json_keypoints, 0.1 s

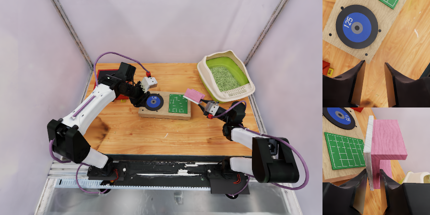R 324 -175 164, 56 83 -4, 64 -40 66, 19. L 307 122 189, 26 -55 -79, -90 -43 1, 35. Camera -115 11 854, 50 2 -86, 2 -100 -2
{"right": {"points": [256.7, -273.9, 169.1, 311.7, -167.0, 151.0, 336.4, -182.5, 176.8]}, "left": {"points": [276.6, 188.7, 283.8, 282.5, 110.2, 189.1, 332.2, 134.1, 188.5]}}

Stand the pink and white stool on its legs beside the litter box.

{"right": {"points": [234.2, -302.2, 158.2, 305.7, -206.3, 144.5, 320.5, -218.6, 150.2]}, "left": {"points": [282.8, 223.4, 269.2, 314.5, 150.0, 175.5, 356.9, 185.8, 178.3]}}
